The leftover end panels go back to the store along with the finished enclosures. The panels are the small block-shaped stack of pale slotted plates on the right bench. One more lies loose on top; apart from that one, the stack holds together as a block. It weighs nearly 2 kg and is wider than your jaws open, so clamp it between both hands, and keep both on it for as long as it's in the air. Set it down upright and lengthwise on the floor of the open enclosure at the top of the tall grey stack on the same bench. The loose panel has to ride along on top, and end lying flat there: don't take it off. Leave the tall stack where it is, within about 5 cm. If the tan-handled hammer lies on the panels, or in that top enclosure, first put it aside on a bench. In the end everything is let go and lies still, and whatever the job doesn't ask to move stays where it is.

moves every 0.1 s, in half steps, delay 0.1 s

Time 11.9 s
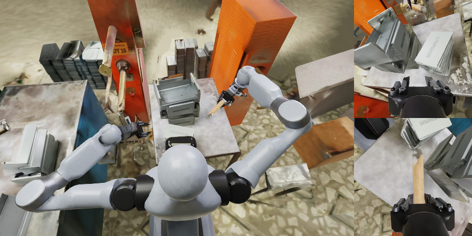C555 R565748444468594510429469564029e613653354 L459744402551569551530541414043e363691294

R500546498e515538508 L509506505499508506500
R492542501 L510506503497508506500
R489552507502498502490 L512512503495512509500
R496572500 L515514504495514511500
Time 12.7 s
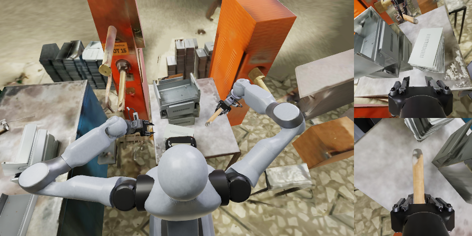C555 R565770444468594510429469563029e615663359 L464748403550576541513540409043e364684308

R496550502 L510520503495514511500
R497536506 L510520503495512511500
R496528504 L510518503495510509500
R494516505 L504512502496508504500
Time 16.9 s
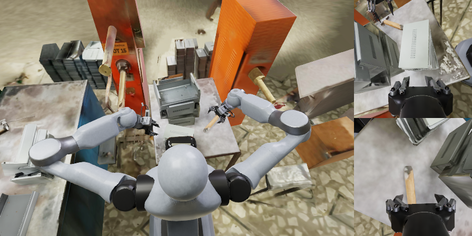C555 R556774438470593521436464568088e621668353 L469756404544587524486533407043e371671327

R439484458510512499500
R441484458510510499500
R439486458510508501500
R439490456510510501500
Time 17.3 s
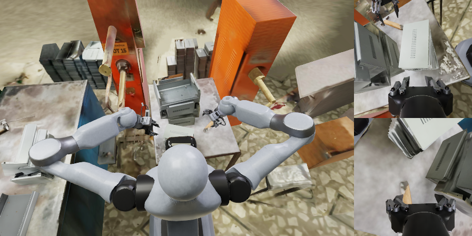C555 R545772431473591530442460571088e623666350 L469756404544587524486533407043e371671327

R443492458508508501500
R448494463506506501500
R456496468506506499500
R461500470506504499500
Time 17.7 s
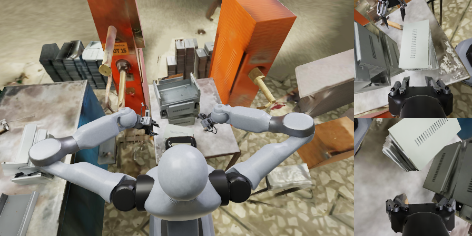C555 R536771424476589538447455572088e622665351 L469756404544587524486533407043e371671327

R467500475504502500500
R476500480502502500500
R480498486502502502500
R483500488502502502500
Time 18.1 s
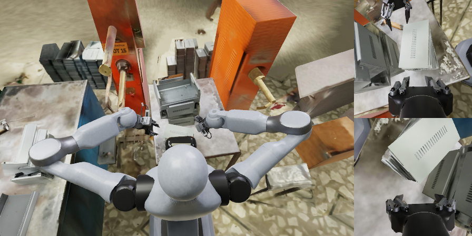C555 R530771420478588541449453572088e620665353 L469756404544587524486533407043e371671327

R485500490
R487500489502502500500
R487500491
R487500489e485482510
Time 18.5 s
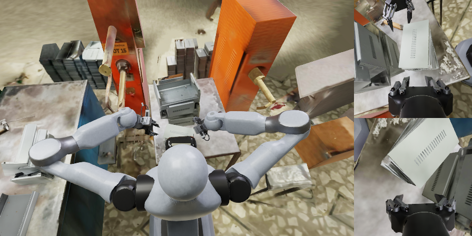C555 R528771418478588543450452572088e619665354 L469756404544587524486533407043e371671327

R487498491500502500500e485480508
R494496497
R496498498
hold
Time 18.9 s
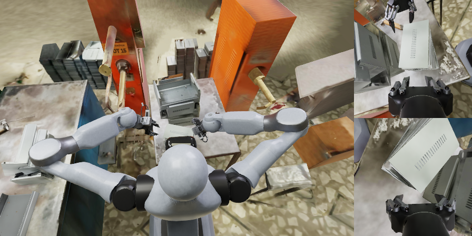C555 R526771417479588543451452573088e617663356 L469756404544587524486533407043e371670327

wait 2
Le508472501
Le518442502
L496500500e524430501
L496500500e528428501
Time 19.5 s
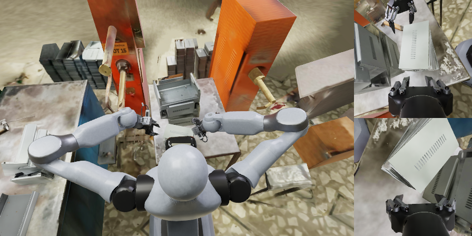C555 R526771417479588543451452573088e617663356 L470756404544586524486533407043e373665328

L496498502e534424502
L494496503e542416500
L492496503e548412501
L490498505e552414500
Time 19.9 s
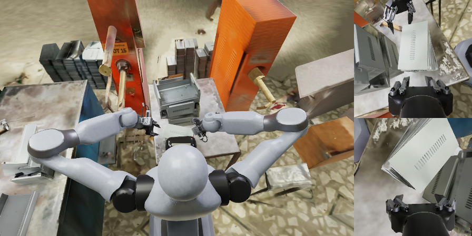C555 R526771417479588543451452573088e617663356 L470757403544587523485533407043e378654329

L490498503e557416502
L490496505e562416501
L492496505e561426502
L492498505
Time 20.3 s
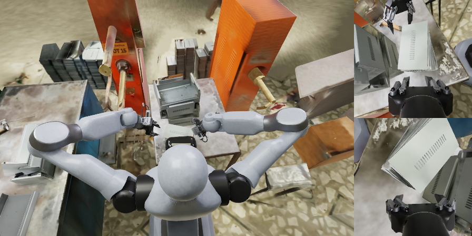C555 R526771417479588543451452573088e617663356 L470757403544587523485533407043e386643330

L494496505
L498496502
hold
hold
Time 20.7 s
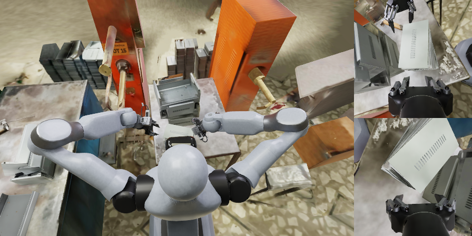C555 R526771417479588543451452573088e617662356 L469756404544587524486533407043e389639330

hold
hold
hold
hold
